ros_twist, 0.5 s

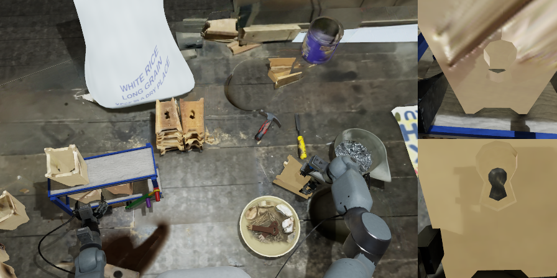R 513 -451 59, 14 20 -97, 81 -59 0, 85. L 489 447 119, 92 20 -35, 21 -98 1, 91. Camera 68 -4 1494, 43 -3 -90, -5 -100 1

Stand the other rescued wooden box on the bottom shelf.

right_twist: {linear: {x: -0.011, y: 0.060, z: 0.101}, angular: {x: 0.15, y: -0.07, z: 0.03}}
right_gripper: {position: 0.061}
left_twist: {linear: {x: -0.135, y: -0.084, z: 0.077}, angular: {x: -0.02, y: 0.00, z: -0.11}}
left_gripper: {position: 0.092}
